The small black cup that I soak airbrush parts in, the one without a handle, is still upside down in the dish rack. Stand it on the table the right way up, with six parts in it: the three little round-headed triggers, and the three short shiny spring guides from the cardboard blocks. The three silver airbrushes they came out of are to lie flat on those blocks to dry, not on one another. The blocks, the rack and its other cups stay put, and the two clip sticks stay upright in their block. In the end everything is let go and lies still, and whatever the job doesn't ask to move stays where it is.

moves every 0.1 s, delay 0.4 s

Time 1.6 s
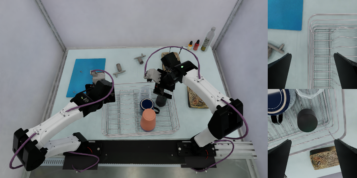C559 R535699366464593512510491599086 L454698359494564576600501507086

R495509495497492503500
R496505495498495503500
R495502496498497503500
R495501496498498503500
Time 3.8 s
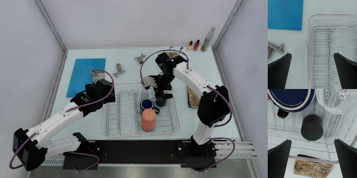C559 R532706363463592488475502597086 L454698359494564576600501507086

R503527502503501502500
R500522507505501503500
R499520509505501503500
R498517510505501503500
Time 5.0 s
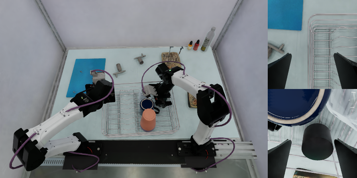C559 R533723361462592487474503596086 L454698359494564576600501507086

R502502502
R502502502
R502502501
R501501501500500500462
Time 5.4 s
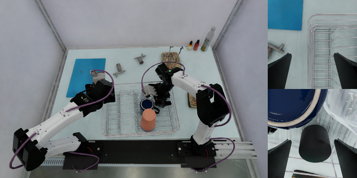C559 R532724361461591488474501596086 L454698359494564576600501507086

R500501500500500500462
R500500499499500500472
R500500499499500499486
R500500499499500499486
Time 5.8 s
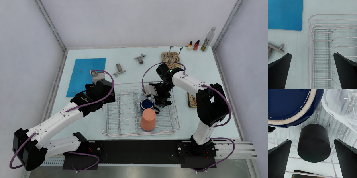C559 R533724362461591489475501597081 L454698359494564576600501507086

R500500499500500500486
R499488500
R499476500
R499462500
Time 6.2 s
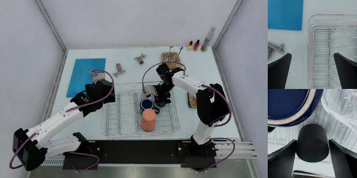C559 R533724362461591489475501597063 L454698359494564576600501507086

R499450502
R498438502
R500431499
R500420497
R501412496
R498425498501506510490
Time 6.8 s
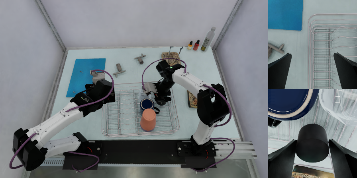C559 R533717363461591488475502597063 L454698359494564576600501507086

R495445499500512520490
R490466506499517528490 L503495507497499495500
R481466518502519533490 L506490513494499489500
R473463526501521538490 L511480525488498479500
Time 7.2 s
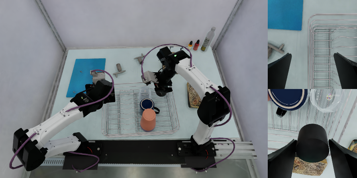C559 R530694367458591493475495597063 L454698359494564576600501507086

R469463529497521541490 L517470533485498471500
R471464530491521542490 L523467537482499465500
R471462531489520542490 L529470535479501462500
R469458533489519542490 L531474531477502460500
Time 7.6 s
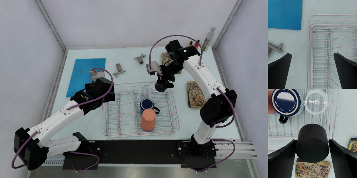C559 R529687370440580499491495599063 L454697361495567574600497509086

R468456534490518543490 L533475529476502458500
R469453534490518543490 L533475528475501457500
R472448534492518543490 L533475527475501456500
R473444534494519543490 L533476528475500456500
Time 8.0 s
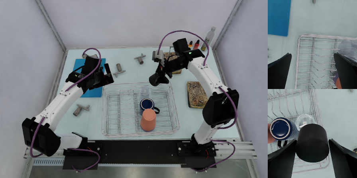C559 R523685379417556508514507599063 L456688376512576564594471517086

R475442533494521545490 L532478527475500456500
R468446536493522547490 L531480528475499456500
R461451540492524550490 L530481529475499456500
R454462541491524550490 L528481529476498456500
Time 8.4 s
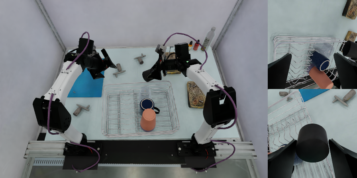C559 R516685387406530518528531591063 L462683390539578548577443529086

R449471536491524551490 L527480529477498456500
R457471527494521545490 L529477523482499463500
R471465519499519539490 L530474518488500469500
R490454513504515530490 L530472509494501478500
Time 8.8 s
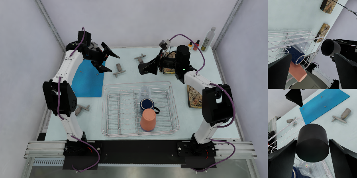C559 R510680395405507531531546583063 L469683402565568533551428546086

R502449509508512522490 L528472502499501485500
R508453507509509516490 L524478497500502490500
R506464504507507511490 L518485494499503493500
R505470503506506509490 L511485493500503494500
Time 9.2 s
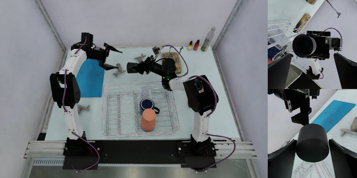C559 R495687401412488545527566570063 L475684410582552526526427563086

R505473503505505508490 L506486494500502495500
R504475502505504507490 L505486494500503495500
R502479500505503505490 L505487493500503495500
R501484499504502503490 L505488493500503496500
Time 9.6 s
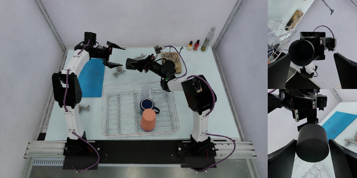C559 R495681403416478550524567570063 L480682411585546526521426564086

R501488498503501502490 L504490495501502497500
R501491498 L503492496
R500493498 L502493497
R500495498 L501495497
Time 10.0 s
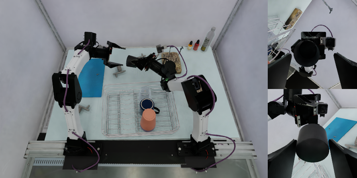C559 R497677404420472553524566571063 L481680411586544525519426564086

R500498499 L500496498
hold
R499502499
R499502499 L500502501
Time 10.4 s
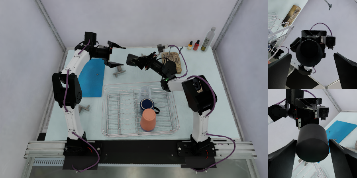C559 R497675404421470553523565572063 L482679410587542524519425564086

R499502499 L500503501
R499502500 L500503501
R499502500 L500503501
R499502500 L500503501
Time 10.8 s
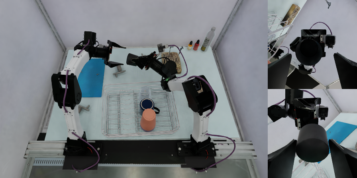C559 R497674404421470553523565572063 L482677409587542525519424563086

R499502500 L500503501
R499502500 L500502501
R499502500 L500502501
L500502501
L499502501
L499502501
L499502501
L499502501
L506507498
L513512494
L518511492
L521503492
L519490496504499500500
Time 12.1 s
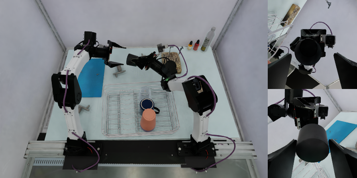C559 R497675404420470553523565572063 L482678409587542525519424563086

L517485498505498500500
L519486495504499500500
L517490496503498500500
L509492499502498500500
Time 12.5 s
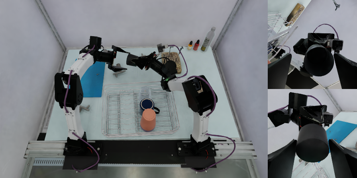C559 R497675404420470553523565572063 L487685407587544522520428566086

L503492502502497500500
L499492503502497500500
L498492502502498500500
L499492501
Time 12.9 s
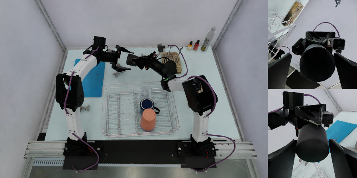C559 R497675404420470553523565572063 L493683405588543522521426564086

L499492501
L499492501502498500467
L499494501502499500467
L499497501501499500476
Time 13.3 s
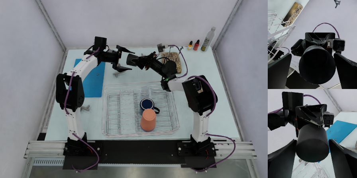C559 R497675404420470553523565572063 L494683405587543522520426564086

R501500502 L500501500500500500490
R501500502 L500501500500500500490
R501500502 L500501500500500500490
R501500502
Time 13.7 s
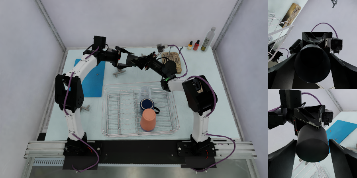C559 R497674403420470552523565572063 L493681405587543525519425563064

R501500502
R501500502
R501500502
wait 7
R501500501500501500524
R501500501500501500524
R501500501500500500521
R499501498
R498502496
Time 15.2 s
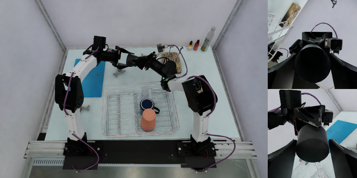C559 R497674403420470552523565572064 L493681405587543525519425563064

R497502496500497499500
R498502496
R498502496
R498502497
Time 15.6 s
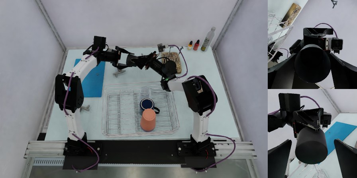C559 R497674404421470554524566572086 L493681405587543525519425564064

R510502494 L491498503
R522501492 L481498506
R533500488 L478495507503501504490
R543498486 L479491508506502507490
R546493484494505497500 L484489508513504515490
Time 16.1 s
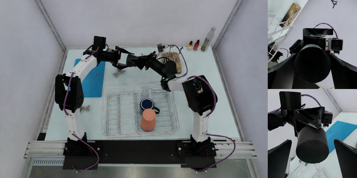C559 R497674404420470552523565572086 L493681405587543525519425564064

R543491481488508493500 L490495506517505523490
R550491477478513487500 L492504505519504530490
R558495477471517482500 L492511505520503535490
R567509480464520478500 L496520502520504538490
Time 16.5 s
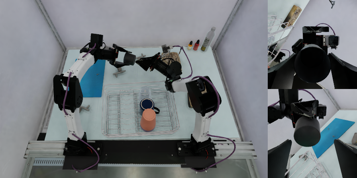C559 R505675402420472553524566571086 L489677407585545527522422559064

R571527483457523475500 L498524503520504539490
R571544487452524474500 L495535505519504541490
R573549487450525474500 L492543508517503543490
R577553484450526473500 L490556510515503545490
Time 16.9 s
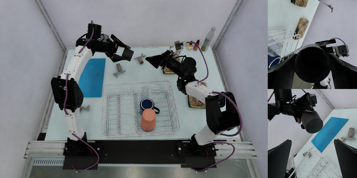C559 R519661394424483563536570562086 L487670409574556537542418538064

R578555481451525473500 L489565512514503546490
R576563481452524473485 L489577513514503547490
R571573483452522474485 L487587513513502548490
R569587487451522475476 L487585516513502546490
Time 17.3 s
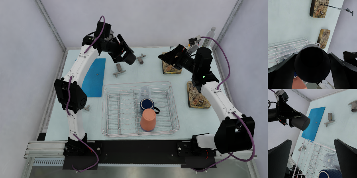C559 R538661392439519577559576529086 L489675408554570546571432519064

R569589488453522475487 L488574520515502544490
R570585491456522474479 L488558521514500534490
R570580493459522474487 L488548520512499525490
R566571495461521474479 L489543517509498516490
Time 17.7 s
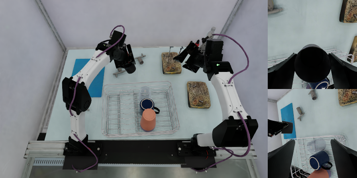C559 R558671391465558574576563486070 L489694406526581552593465507064

R562565493461521475488 L490544516507497510490
R551560492471516480491 L493542513505497507490
R542558490480512486500 L496540510504498505490
R531548486488508491500 L497528509503498504490
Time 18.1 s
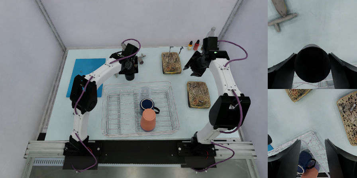C559 R575694393494588548580533450046 L488711407504581558600494501064

R522542488492506494500 L497518508503498503490
R515533491494504496500 L497512508502498503490
R510526492494503496500 L496512506502498504490
R509520491494503497500 L495513504501498504490
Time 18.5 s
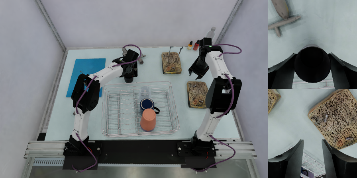C559 R587710395513596525576507436035 L486721409500579561600498501064

R509517490494503497500 L495513504500498505490
R509518488493503497500 L495513502500498504490
R508518488493503497500 L496511501499499503490
R508516488493503498500 L498504501
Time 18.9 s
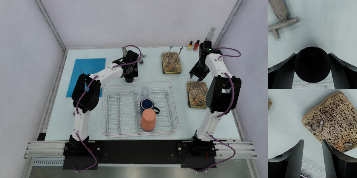C559 R590715395515596524575505434035 L487721410501578563600497501064

R505511491495502499500 L500498501
R503504495 L500497501
R501500497 L500497500
R499499498 L501498500
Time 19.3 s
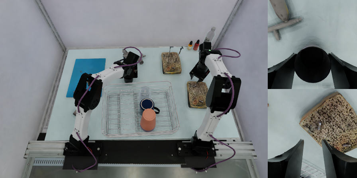C559 R591717394517596522575502433035 L485725411497578562600501503064

R499499498 L501498500
R499499498 L501498500
R499499498 L501498500
R499499499 L501498500
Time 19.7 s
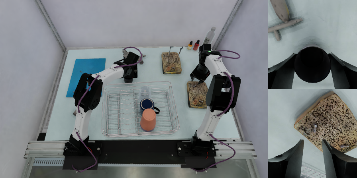C559 R592719392518597519574499432035 L485725411497578562600501503064

L501498500
L501498500
L501498500
L501498500
L501498500
hold
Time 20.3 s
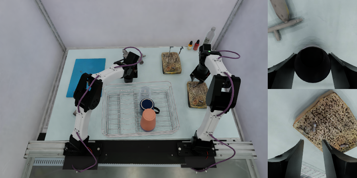C559 R592719392518597518573499432035 L485725411497578562600501503064

L501498500
hold
L500498500
hold
L500503500
L500508500
L500513499
L500517499
L499517498
L499513499
L500511499
L499512498
L499512497
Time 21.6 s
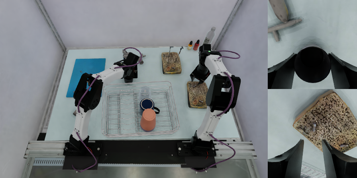C559 R592719392518597518573499432035 L485727411498578563600501503064

L498511497
L499509498499500501523
L500507499499500501523
L500505499499500501520
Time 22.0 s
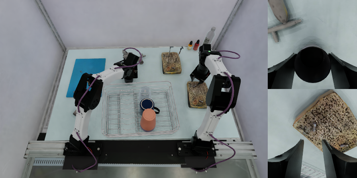C559 R592719392518597518574499432035 L486727411498577564600500503064

L500504499
hold
hold
hold
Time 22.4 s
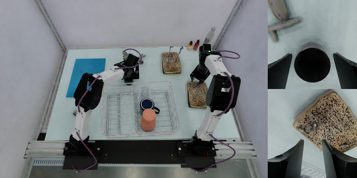C559 R592719392518597518574499432035 L485729411498578563600501503085

L500498499
L500498500
L500486500
L500474500
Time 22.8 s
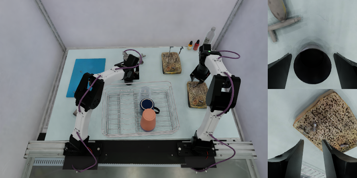C559 R592719392518597518574499432035 L485730411497578563600501503085

L500459498
L500447497
L485443497500507500500
L469439497499514499500
R503507501500505499500 L447448504497524499500
R507515502500509499500 L430460512496531499500
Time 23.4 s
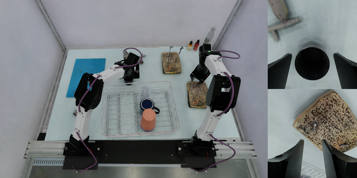C559 R592719392518597518574499432035 L486725411497579561600502503085

R509520502500512499500 L419478514494538501500
R511525502500513499500 L422494509491546503500
R510529499498510499500 L432499503490552504500
R509529498497507499500 L440496505491555502500
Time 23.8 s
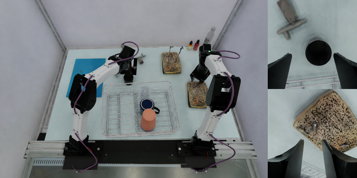C559 R592719392518597518572500431035 L476711413507580560599501488085

R507526498497504498500 L441502508492554502472
R506522498498503498500 L437512504491551502472
R505520497498503498500 L449529496491543501460
R505520497497502498500 L464540491491537500475
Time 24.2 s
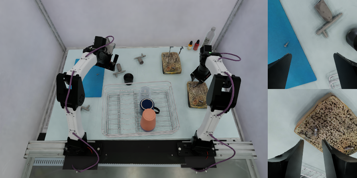C559 R593722393518597519566502425035 L451710418519585550591504459085

R505519497497502498500 L489538487493526498482
R505519496497502498500 L505528491496518496500
R505518495497502498500 L511511494499511495500
R505517495496502498500 L511502495500506494500
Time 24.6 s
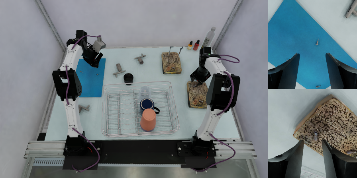C559 R593725393518596519565502424035 L429715425531589534568505427045

R505515495496502498500 L510500496500504494500
R505515496497502498500 L509500496499503494500
R505514496497502498500 L509498497500503494500
R505513496497502498500 L509498497500503495500
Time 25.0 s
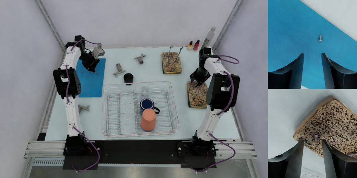C559 R594727394519596519565502424035 L426724423534591524555502417035

R505512495497501498500 L508498497500502495500
R504509496497501498500 L505498497499501497500
R503504498 L503497498
R502502499 L501496500
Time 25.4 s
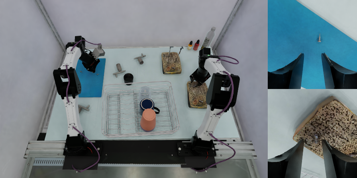C559 R594728394519596519565502424035 L427725423536590524554501416035

R502502499 L500497500
R502502499 L499497500
R502502499 L499496501
R502502499 L499496501
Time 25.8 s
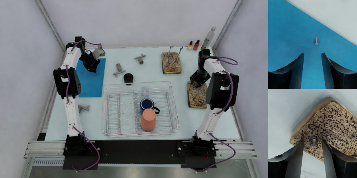C559 R594730393520597517564500423035 L429725422540589523553498415035

R502502499 L499497501
R502502499 L499498501
R502502499
R502502499
R501502499
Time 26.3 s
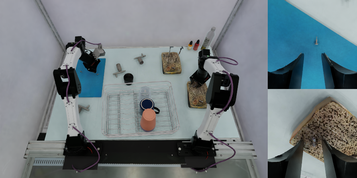C559 R594730393520597516564500423035 L429724422540589523553499415035

R502502499 L499502499
R502502499 L499502499
R502502499 L499502499
R502502499499500499465 L499502499
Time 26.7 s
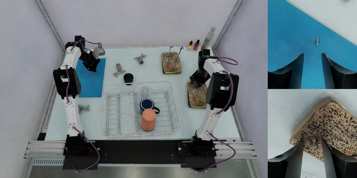C559 R594730393520597516564500423035 L429723423540589524553499415035

R502502499499500499465 L499502499
R500502500500500500478 L500502499
R498502500500499501495 L499502499
R498502500500499501495 L499502499
R498502500500499501495 L499502499
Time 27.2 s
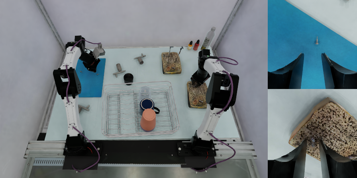C559 R595730393522596516563498423006 L429723423540589524553499415035

R498493500 L499502499
R498483500 L500502499
R498479500 L500502499
R498474501 L500502499
R497475503
R497478505503499502495
R496482504503499502495
R496483504503499502495
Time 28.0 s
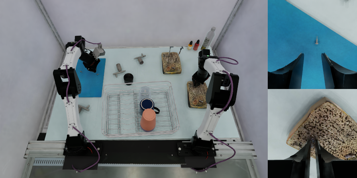C559 R596729392522597514563496423006 L429724422539589523553499415035

R496483505503499502495
R496483505504499502495
R488474507507494501495
R480466507509490501495
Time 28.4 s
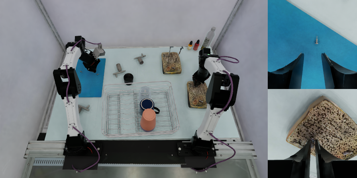C559 R596728391523597513563495423006 L428724422539589523553499415035

R465449509513481499495
R452433511517474498495
R442424512520468498495
R440421512521466497495
